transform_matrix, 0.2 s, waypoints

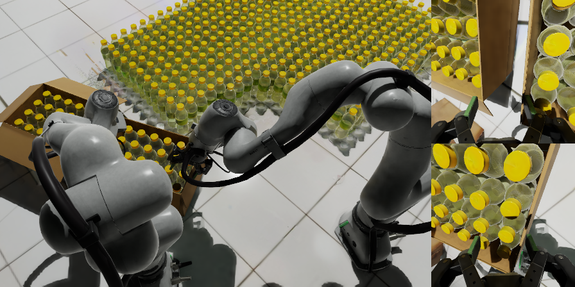R 256 233 186, -1 42 -91, -36 -85 -39, 81. L 399 542 209, 20 38 -90, -45 -78 -43, 80. Camera -321 247 1191, 55 -12 -82, -19 -98 2
right matrix: 0.934 -0.358 -0.007 0.256 -0.323 -0.850 0.417 0.233 -0.155 -0.387 -0.909 0.186; gripper: 0.081
left matrix: 0.870 -0.450 0.201 0.399 -0.493 -0.784 0.378 0.542 -0.012 -0.428 -0.904 0.209; gripper: 0.080

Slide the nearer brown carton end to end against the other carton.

right matrix: 0.933 -0.361 0.000 0.274 -0.318 -0.823 0.470 0.264 -0.169 -0.438 -0.883 0.200; gripper: 0.080
left matrix: 0.852 -0.469 0.231 0.422 -0.523 -0.765 0.375 0.565 0.001 -0.440 -0.898 0.212
